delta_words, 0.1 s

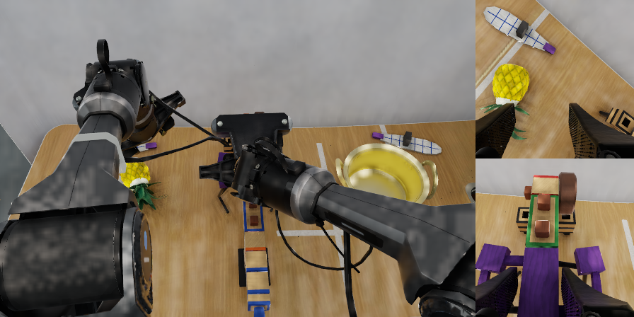R 21 534 386, -3 77 64, 100 0 4, 40. L -162 503 426, -7 91 41, 78 -21 59, 49. Camera 661, 0 80 60, 100 0 0

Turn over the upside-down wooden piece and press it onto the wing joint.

R right 2 up 22 near 8 tipaway 0 close 1 L left 52 down 8 near 7 tipaway 2 ccw 4 tipleft 8 open 12
